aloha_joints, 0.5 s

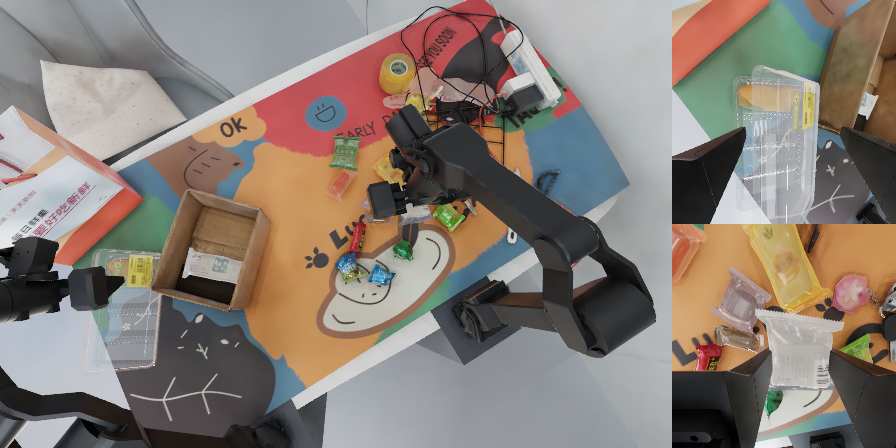R joints 0 88 57 -60 0 17, 250 -231 60, 0 0 -100, -29 -96 0, 44. L joints 24 125 117 -87 22 50, 391 334 119, 6 -38 -92, -44 -84 31, 86. Camera 153 1 751, 19 -11 -98, -50 -87 0
[0.418, 2.189, 2.039, -1.524, 0.379, 0.880, 1.00, -0.008, 1.534, 1.003, -1.044, 0.003, 0.293, 0.52]

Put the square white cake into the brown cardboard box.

[0.418, 2.189, 2.039, -1.524, 0.379, 0.880, 1.00, 0.000, 1.532, 1.034, -1.074, 0.003, 0.297, 0.49]
